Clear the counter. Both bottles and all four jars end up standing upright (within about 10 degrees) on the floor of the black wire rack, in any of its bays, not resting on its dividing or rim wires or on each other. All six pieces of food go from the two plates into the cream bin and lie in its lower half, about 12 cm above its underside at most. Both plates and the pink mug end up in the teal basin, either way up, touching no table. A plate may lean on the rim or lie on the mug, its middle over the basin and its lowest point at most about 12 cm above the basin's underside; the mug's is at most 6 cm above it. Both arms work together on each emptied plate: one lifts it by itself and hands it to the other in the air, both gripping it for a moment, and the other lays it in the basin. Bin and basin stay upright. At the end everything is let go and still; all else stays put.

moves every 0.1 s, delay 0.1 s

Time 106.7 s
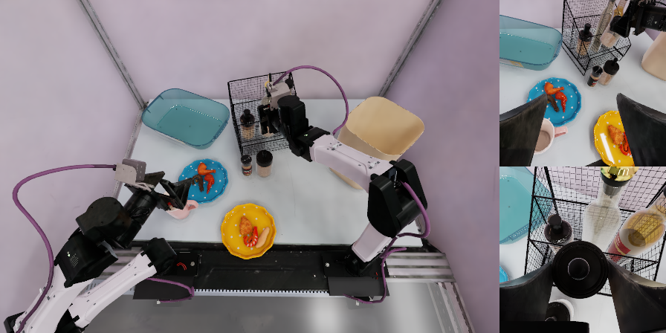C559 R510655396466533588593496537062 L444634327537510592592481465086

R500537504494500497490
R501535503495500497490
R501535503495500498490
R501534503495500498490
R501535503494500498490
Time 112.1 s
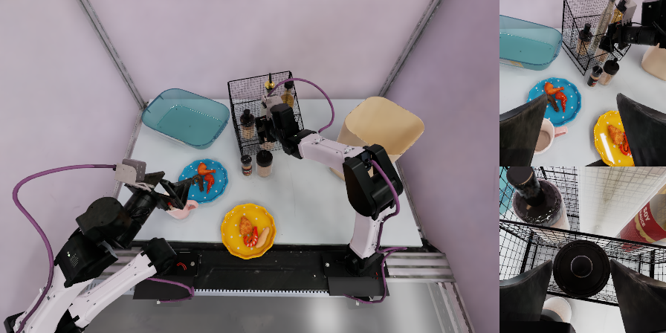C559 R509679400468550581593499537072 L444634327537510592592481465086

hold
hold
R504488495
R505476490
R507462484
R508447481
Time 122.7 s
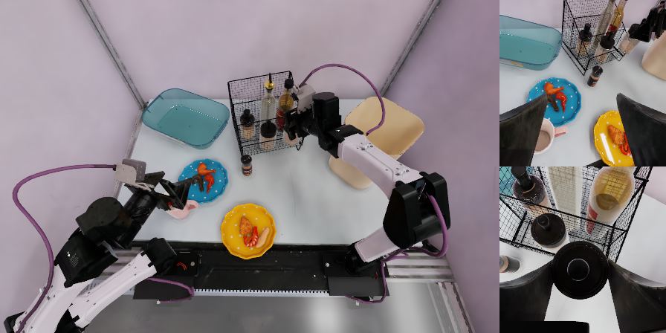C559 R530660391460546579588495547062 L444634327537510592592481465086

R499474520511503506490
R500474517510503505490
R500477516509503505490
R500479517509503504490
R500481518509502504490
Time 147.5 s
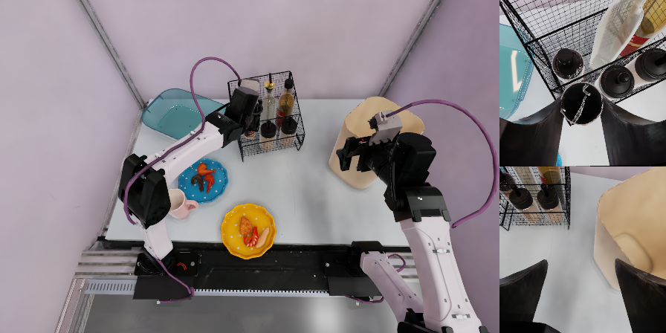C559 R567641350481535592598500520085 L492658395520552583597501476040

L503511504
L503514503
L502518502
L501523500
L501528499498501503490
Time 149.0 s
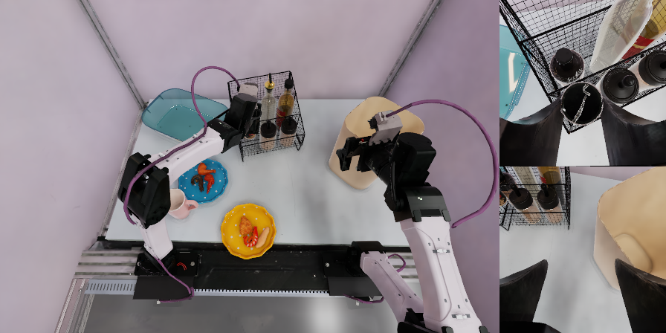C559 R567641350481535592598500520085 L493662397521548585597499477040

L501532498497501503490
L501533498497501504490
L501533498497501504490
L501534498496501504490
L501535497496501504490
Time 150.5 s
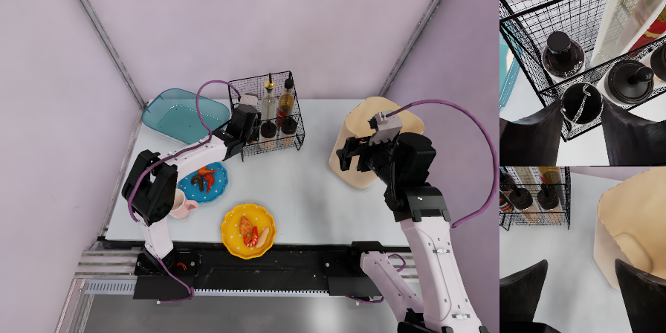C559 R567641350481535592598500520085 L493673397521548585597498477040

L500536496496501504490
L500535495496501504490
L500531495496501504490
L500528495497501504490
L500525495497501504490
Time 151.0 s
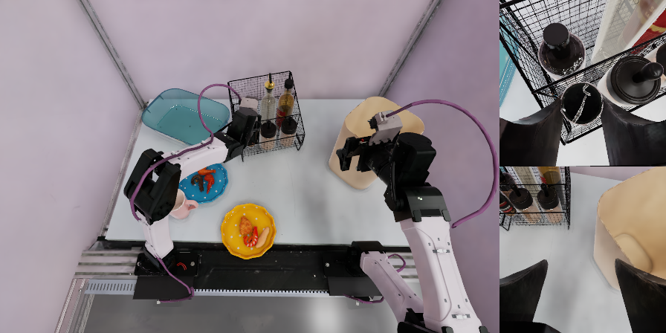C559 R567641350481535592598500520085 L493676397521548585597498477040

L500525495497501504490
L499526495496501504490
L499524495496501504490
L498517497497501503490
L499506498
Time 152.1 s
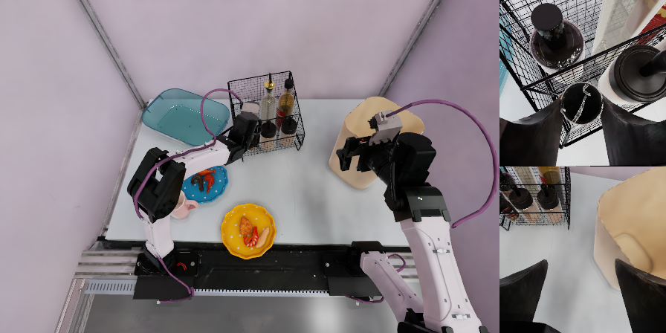C559 R567641350481535592598500520085 L493681397521550584597500476040

L499503498
L499503498
L499503498
L499503498
L499503498
L499503498
L499503498
L499503499
L498502499
L498502499
L498502500
L498502500500499501514
L498502500500499501510
L498502499500499501510
L494502501
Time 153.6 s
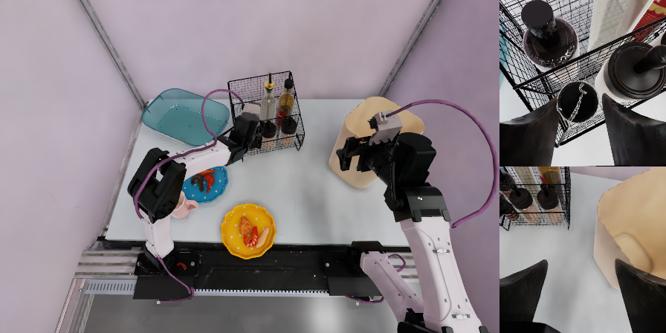C559 R567641350481535592598500520085 L495681396522550583597500474049

L494502501
L494502501
R489508495497499499500 L495502501
R477515490495499498500 L495502501
R467523485492499498500 L495502501
R466532482489501497500 L495502501
R478535483488505497500 L495502501
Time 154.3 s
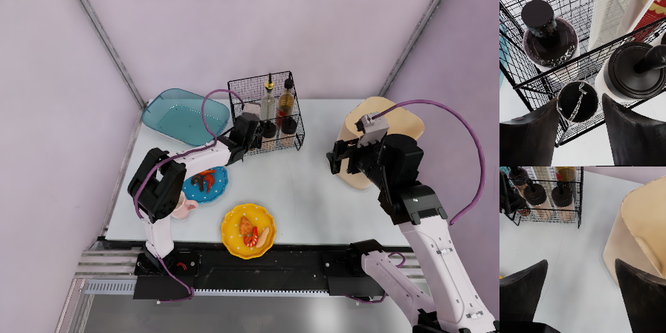C559 R558642348475537590596499527085 L495681396522550584597500475049

R482539483487507496500 L494493497
R482540483487508496500 L493485494
R479541482487507495500 L493478490
R477543483486507494477 L492470487
R479544483486507494477 L493463485
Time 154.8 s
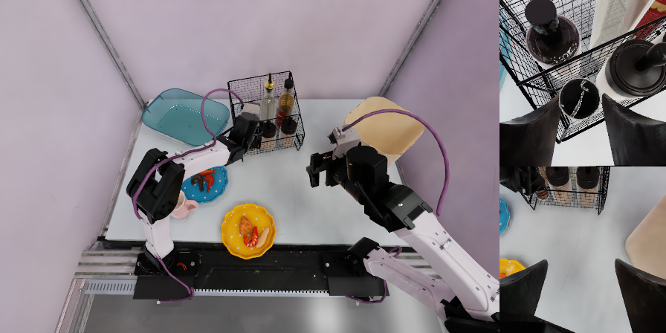C559 R544650342473546585595500530081 L493680395521552583597501475048

R479542483487507494484 L496458485
R487533486490507495500 L499461489502501498500
R487532485491507495500 L496461489503500497500
R485530485492507495500 L493460488504500496500
R478532482491505494500 L489456487505500495500
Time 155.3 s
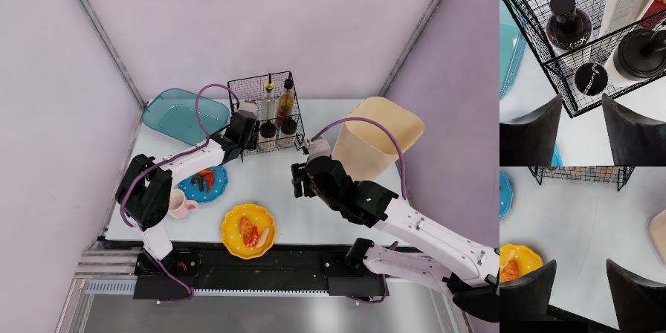C559 R532661336476558578596501530062 L488676390516556582597504478048

R484527486492505494500 L493457490506501494500
R484523487493505495500 L487459490507500493500
R481518487494505497500 L481464489507499493500
R474520484493504496500 L473469485506498494500
R481519487494504496500 L480467489507499493500
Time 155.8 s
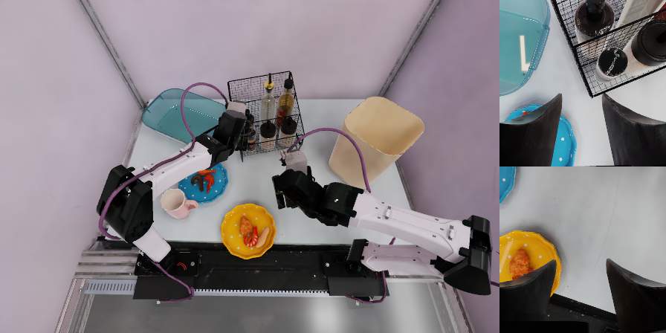C559 R520671330478567570595500530062 L478670384512556582598506482049

R482520487494504495500 L481464490508500493500
R482520487494504496500 L480466489508500493500
R475521484494503495500 L474468486507500494500
R481519486495502495500 L481469490507501494500
R481520485494502495500 L482468490508501494500
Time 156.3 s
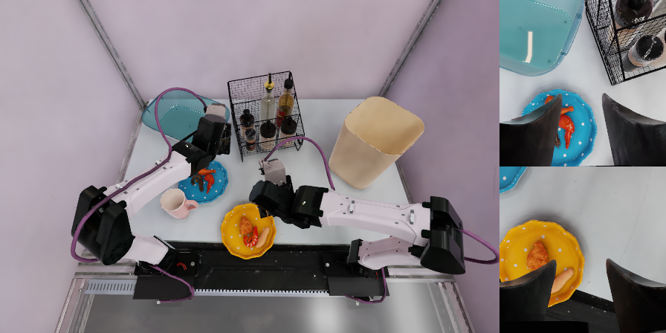C559 R508679325480574564595500530062 L463666378506554584599505490049

R481520485493502495500 L482471488507502494500
R474523482492501495500 L476474485506501495500
R481522482492501495500 L483473489506502494500
R485521481492500495500 L484471489507503494500
R487518483493500495500 L483474488506504494500
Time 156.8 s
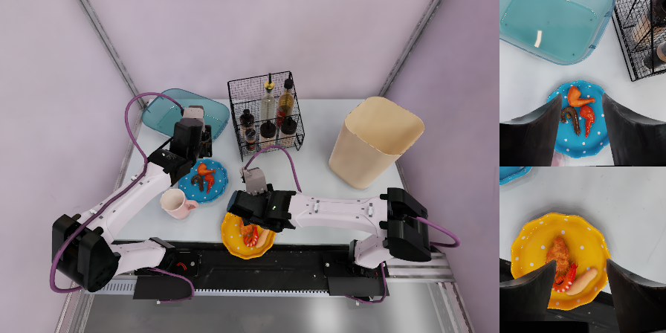C559 R496687321482579558595500530062 L449661372499552586600505497049

R483518483492500495500 L477476485506503495500
R488517484493500494500 L484475489506504495500
R494516485494500494500 L486474489507504495500
R499513486495500494500 L485476489506505495500
R499512487495500494500 L477478486506504496500
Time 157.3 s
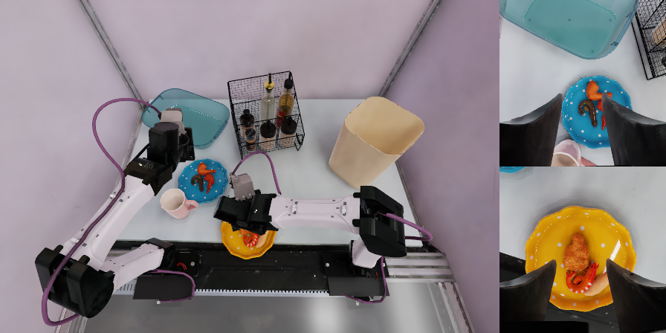C559 R488691318482583553595501530062 L436658367495550586600505504049

R501511489496500494500 L484477489506505496500
R505509490497500494500 L486476490507505496537
R509507491497500494500 L486477490506506496537
R510505492498500495500 L479477488506505496526
R510504493498500495500 L486477491507506497500
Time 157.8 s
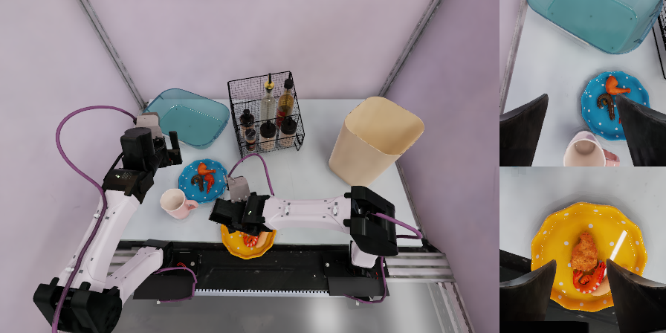C559 R485693316482584551595502530062 L421655360489550586599504511085

R510505494498500495500 L488476491507507497500
R510505494499500495500 L487476492507508498500
R509504494499500495500 L481475490507507498500
R507504496499500496500 L489473495509508498500
R505503498500500497500 L496470498510510499500
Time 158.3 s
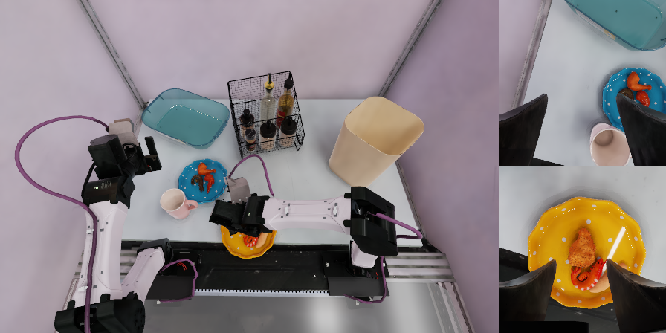C559 R487694315484585550595499531062 L405654352482552584598502520085

R503502501 L500467501511511499500
L497466502511510500500
L497464503512509500500
L501464505512510501500
L507466507512510501500
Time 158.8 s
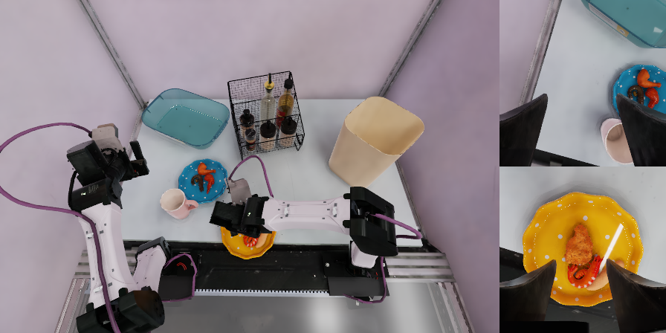C559 R488694314486586549595498531062 L399654349482552583598500521085

L507466508511510502500
L507466509511510502500
L504465508512509502500
L503466508512508502500
L504467508512508502500
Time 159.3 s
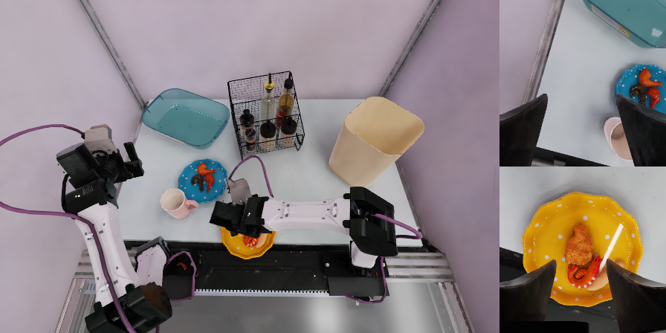C559 R488694314486586549595498531062 L396652347482552584598499521085

L506467509511509503500
L508467510511509503500
L509467511511509503500
L510468512511509503500
L510468512511508503500
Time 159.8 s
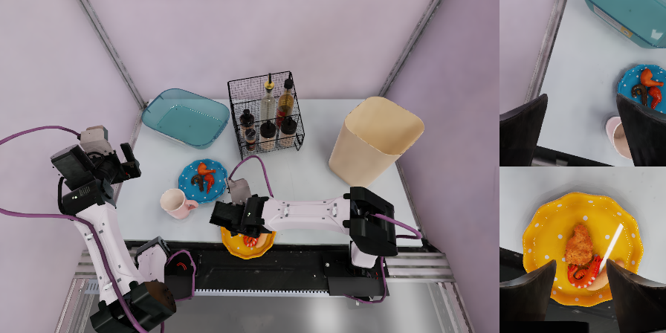C559 R488694314486586549595498531062 L395652346483551584598499521085

L510468511511508503500
L509468511511508503500
L509472511510507502500
L507481509508506502500
L505489507505504501500
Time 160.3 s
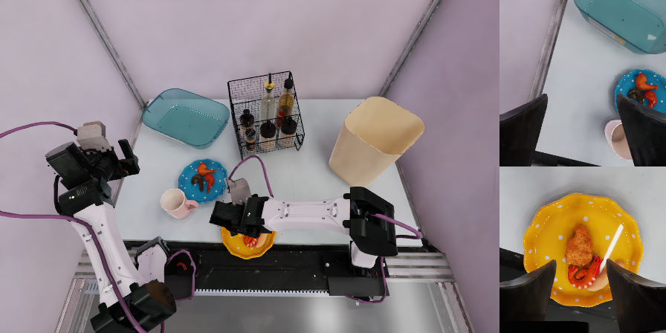C559 R488694315486585550595498530062 L396646348485546587599500517085

L503494504503502501500
L501498502
hold
hold
hold
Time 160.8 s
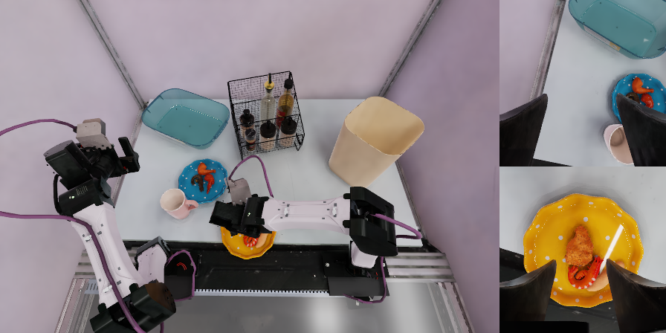C559 R487694315486585550595498530062 L397644349488543590599500514085

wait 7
L499502500
L500502500
L500502500
L499502500
L499502499
L499502499
R499511502
R498519504
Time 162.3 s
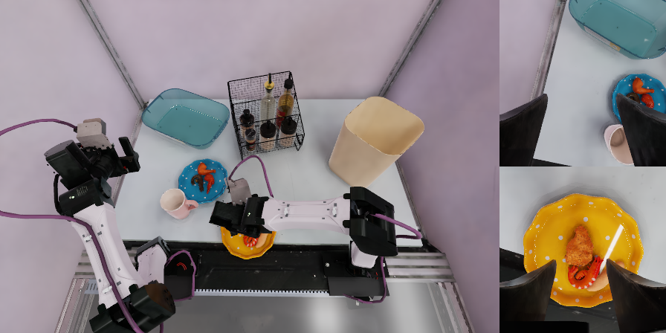C559 R487694315485585550595498530062 L397644349487543590599500514085

R497521504
R496520503
R495514504
R495512504
R496509503
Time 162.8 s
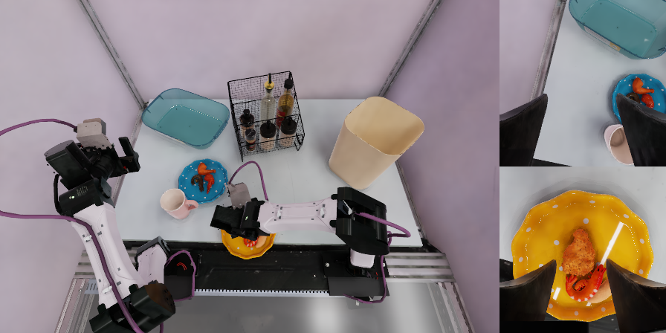C559 R487702315487586550595497530062 L397644349487543590599500514085

R497508502
R497507502
R498508502
R498509502
R499509501
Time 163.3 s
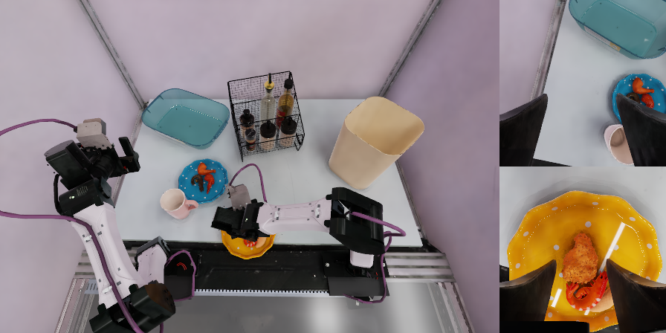C559 R487706315486585550595498530062 L397644349487543590599500514085

R499506502
R499502502
R500502501
R501502501
R501502501
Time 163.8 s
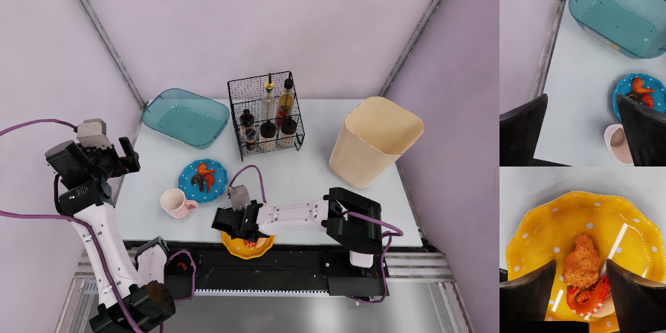C559 R486707315485585550595499530062 L397644349487543589599500514085

R501502501
R501502501
R501502500
R502502500
R502502499
R502502499499500499460
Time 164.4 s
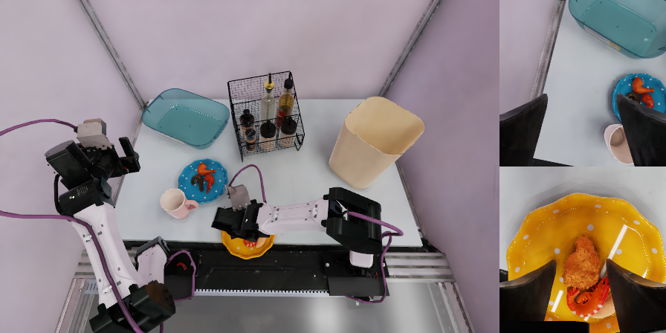C559 R486707316485585550595499531062 L397644349487543589599500514085

R502502499499500499460
R502502499499500499460
R503502498498500499460
R503502498498500499460
R502502498499500499460
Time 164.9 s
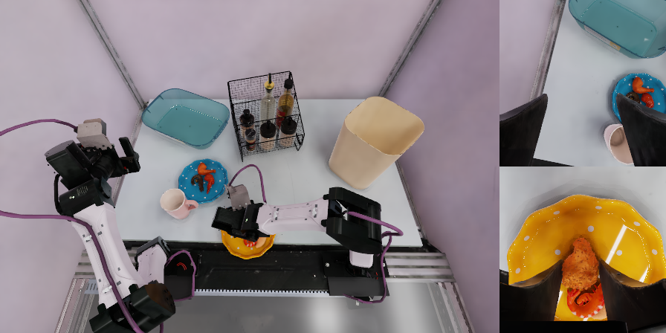C559 R486707316485585551595499531043 L397644349487543589599500514085

R503502498
R502502498
R502502498
R502502498
R502502498
R502502498
R502502498
R502502498
R502489498
R502476498
R506462501
R509448505
R518439515501500504490
R525431523503500508490
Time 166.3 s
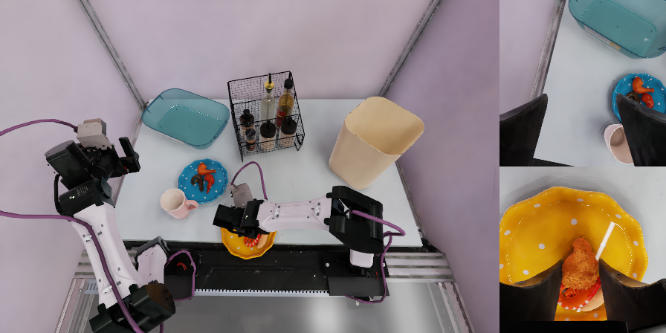C559 R492704316492587548595492530043 L397644349487543589599500514085

R529435526504499509490
R531446523504498507490
R532459518503497504490
R520472510502497502490
R526467515503497503490
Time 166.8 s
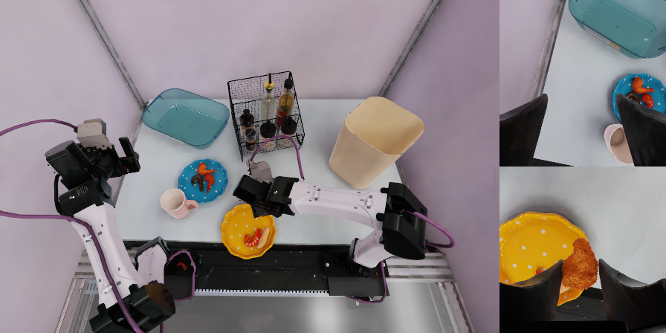C559 R505687326490586550596496526043 L397644349487543589599500514085

R533459520504497504490
R543449526505499505490
R549442531506500505490
R548442528506500504490
R545441527506500502490
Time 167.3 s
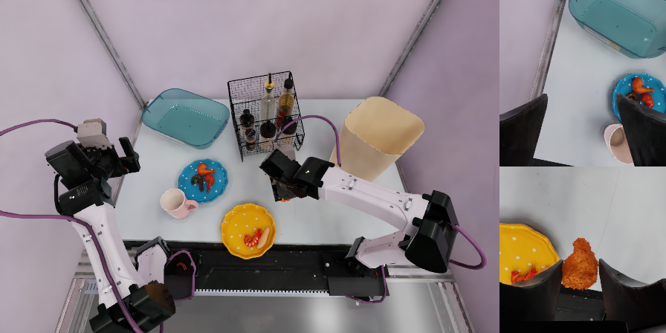C559 R523677335493586550597495522043 L397644349487543589599500514085

R541437528508502502490
R540433529510503502490
R542432528510504501490
R544431527511506501490
R544431525511507500490
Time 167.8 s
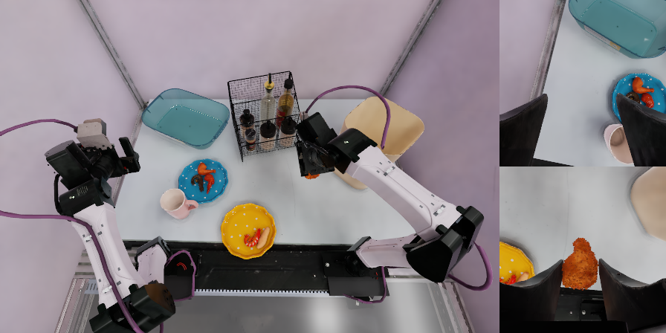C559 R543660347501584553599492512043 L397644349487543589599500514085

R543433525511508498490
R544436525510509497490
R546440527510511496490
R544448524511510496490
R541454521512509497490
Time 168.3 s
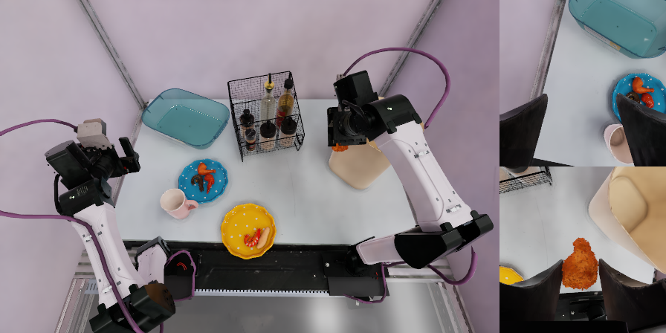C559 R561640357512580559599489495043 L397644349487543589599500514085

R538459519512508497490
R526465515511506498490
R527469518513506498490
R529473520515506499490
R537472524518508499490
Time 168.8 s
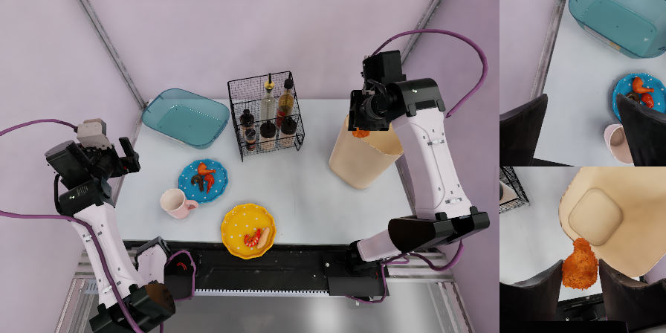C559 R575633363521578560598486483043 L397644349487543589599500514085

R528473523518506500490
R523481525520504501490
R522489526522502502490
R520489525522501502490
R525485526525502503490
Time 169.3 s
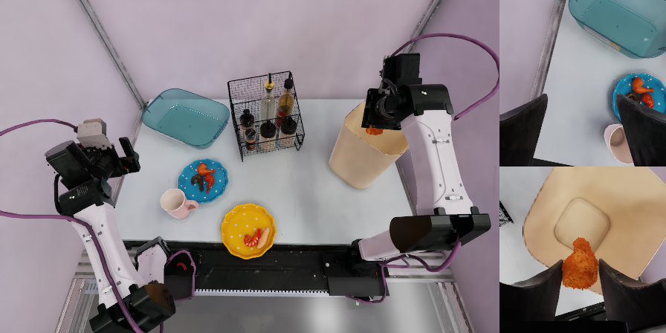C559 R588638367528575560595487472043 L397644349487543589599500514085

R523480531529501502490
R519480530528500502490
R518486531525500502490
R516487535523499501490
R510484531521499500490
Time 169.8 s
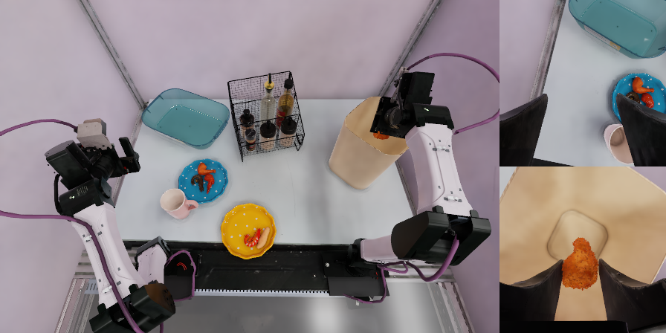C559 R599648371528570565594495465043 L397644349487543589599500514085

R507489531516498500490
R505496534512498500490
R503494530511498500490
R503505529507498501490
R502508527506498501490
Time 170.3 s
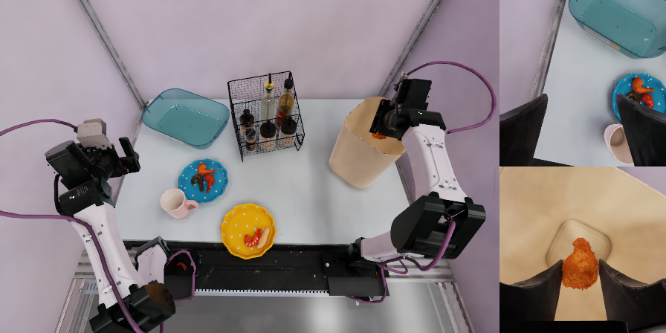C559 R602656377527570566593498464043 L397644349487543589599500514085

R502498526508498500490
R501503524508498500490
R501503522508498499490
R501497521510498498490
R501497520510498498490
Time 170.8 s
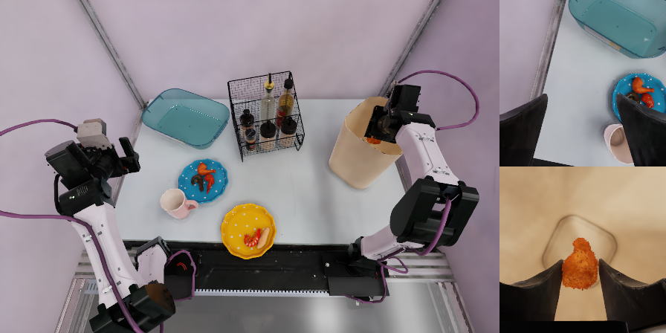C559 R603667380525575562594498465043 L397644349487543589599500514085

R501495519511498498490
R501493519512497498490
R501492520512497498490
R501487520512498497490
R501485521512498497490
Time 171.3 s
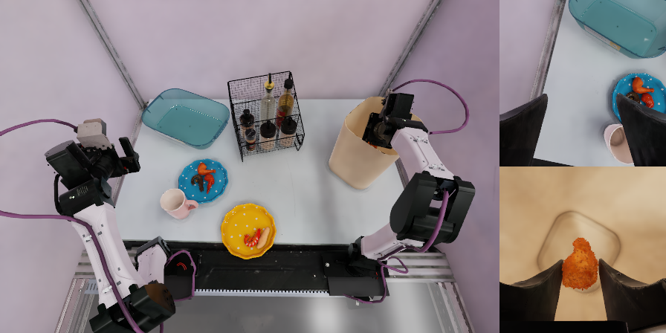C559 R603675380524576561594498466043 L397644349487543589599500514085

R500484520512498497490
R500485519512498498490
R500487518511498498490
R500487519511498498490
R500485519511498498490
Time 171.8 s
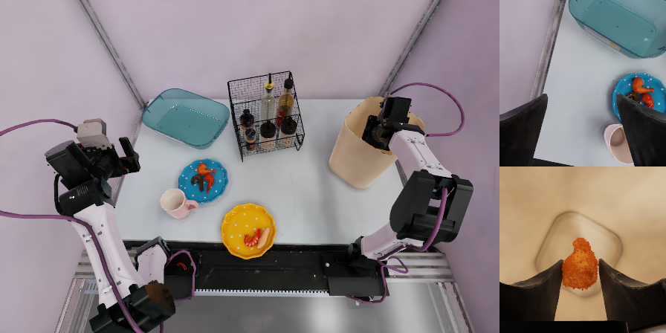C559 R603678380523575562594498466043 L397644349487543589599500514085

R500482519511498498490
R500479518511498498490
R500477518511498498490
R500478518511498498490
R500478517511498498490
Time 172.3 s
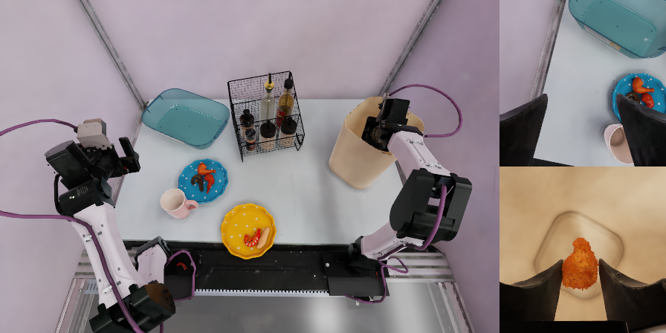C559 R603679381523575562594498467043 L397644349487543589599500514085

R501479516510499498490
R501481513508499498490
R500484509506499498490
R500486506505500499490
R501488504504500499490
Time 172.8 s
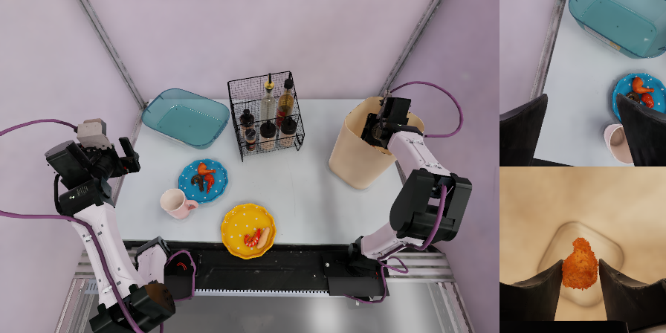C559 R603677384523571567595499468043 L397644349487543589599500514085

R501490503503500499490
R500491501
R500493501
R500496500
hold
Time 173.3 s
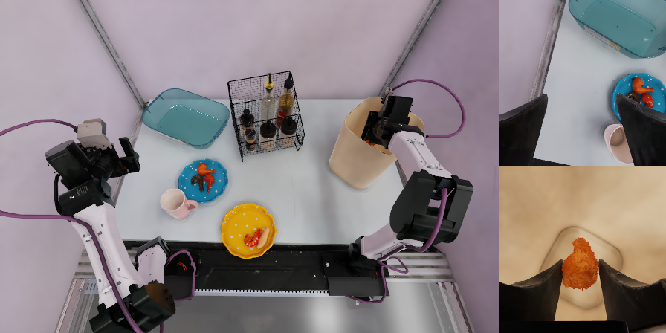C559 R604674385524568569595499468043 L397644349487543589599500514085

hold
R500502499
R500502499
R500502499
R500502499
R499502499
R499502499
R499502499
R499502499
R499502499
R499502499499500501522
R499502499499500501522
R499502500499500501521
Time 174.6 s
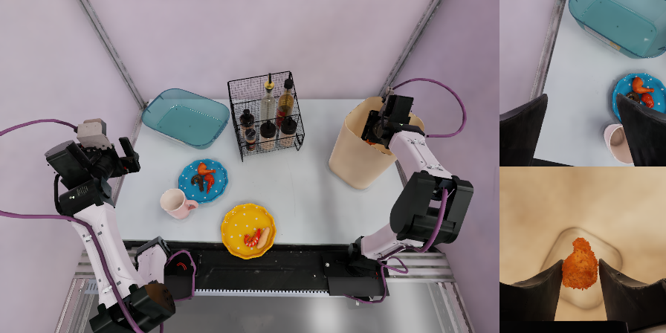C559 R604674385524568569595499468052 L397644349487543589599500514085

hold
hold
hold
hold
R500489499500501500500
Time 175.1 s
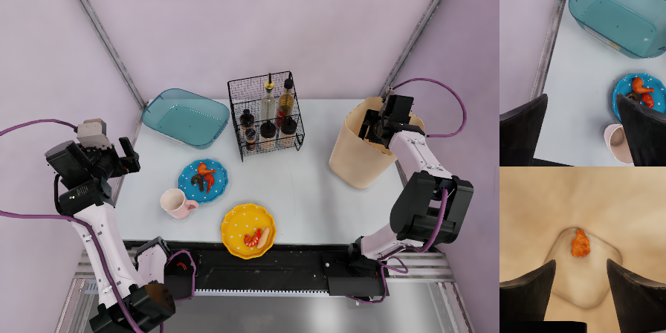C559 R604674385524568569595499468063 L397644349487543589599500514085

R500476499500502501500
R500462498502502501500
R498453496503503501500
R496451487505503500500
R494447479507502499500
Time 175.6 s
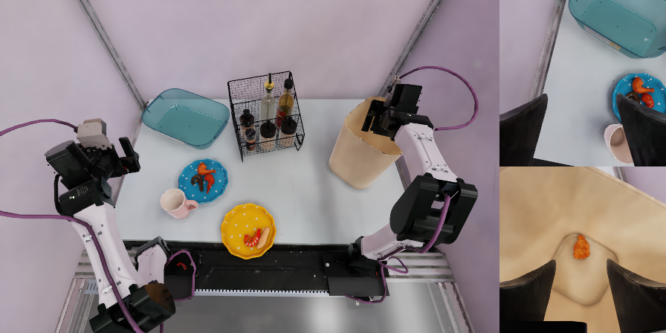C559 R604662386524566571594500467063 L397644349487543589599500514085

R491445472508500497500
R490443470510498496500
R482451468506492494500
R476462466502485493500
R470477467496479493500
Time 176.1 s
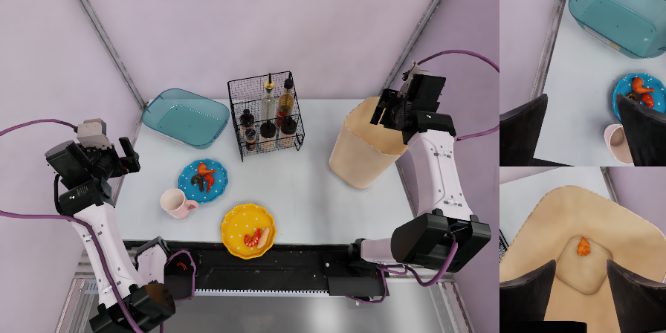C559 R600641377525556579595501470063 L397644349487543589599500514085

R468489469492475493500
R466497470489473493500
R464501470489472492500
R461505468489471492500
R459507466490470493500
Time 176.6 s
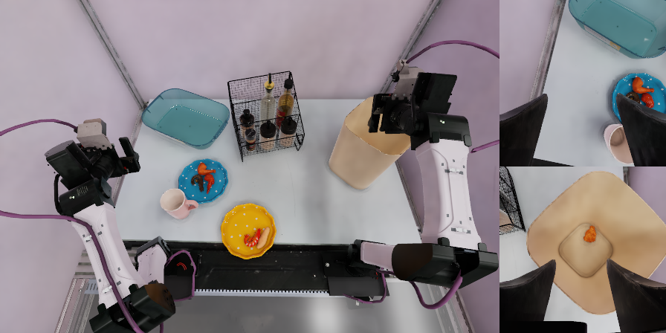C559 R589634367507560580600492498063 L397644349487543589599500514085

R458510465491471493500
R459513466492472494500
R468513474494479495500
R469518474493480495500
R469526474492481495500
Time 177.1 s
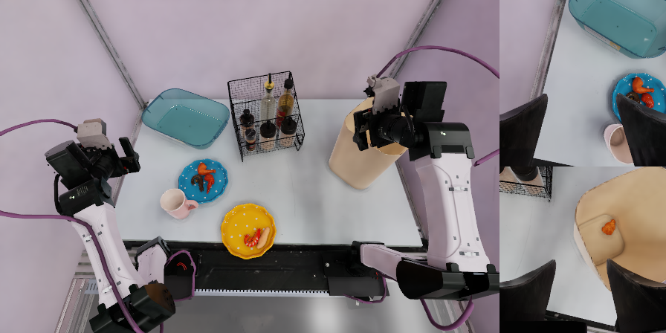C559 R574633356487565575594485529063 L397644349487543589599500514085

R471529476491482496500
R470530474491482496500
R469529474492482496500
R469529474492482496500
R469531473492482495500
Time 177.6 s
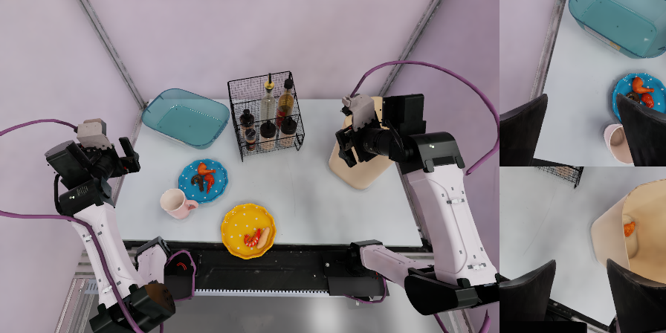C559 R562640347474570566584483551063 L397644349487543589599500514085

R470532474493483495500
R470533474493483495500
R471534475493484494500
R473533477494485494500
R472534478495485494500
